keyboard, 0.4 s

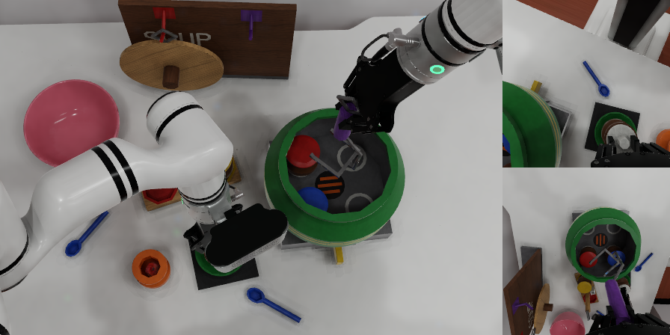R 113 727 305, -40 92 -4, 11 0 -99, 20. L -43 945 201, 7 99 -12, -87 0 -49, 28. Camera 1040, 0 95 31, 100 0 0

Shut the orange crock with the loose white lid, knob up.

R> x20 L> f2 x6
